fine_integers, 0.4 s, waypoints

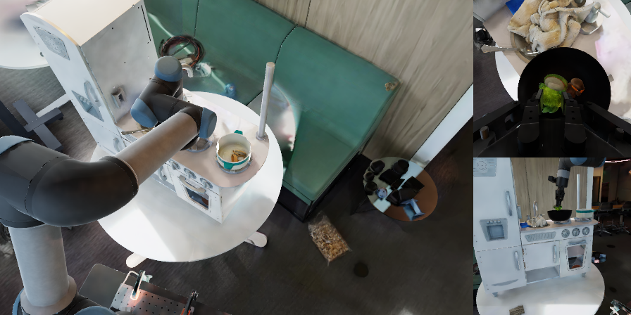R 661 141 586, 8 17 -98, 66 -74 -8, 26. Camera 52 -321 1535, 49 18 -85, 35 -94 0
66122,14110,58631,-28071,-10600,-2085,2607

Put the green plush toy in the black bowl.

66066,14208,56734,-28086,-10555,-2068,2594
